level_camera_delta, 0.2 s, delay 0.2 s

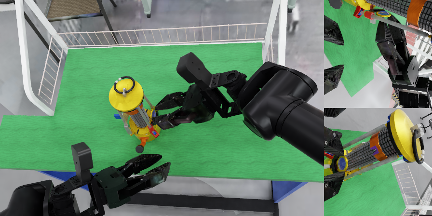R -139 747 308, -83 55 8, 25 25 94, 33. L -119 752 183, 77 42 48, 64 -52 -57, 40. Camera 874, -15 91 39, 99 16 0

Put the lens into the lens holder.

R500506499500500500467 L500500500500500500501
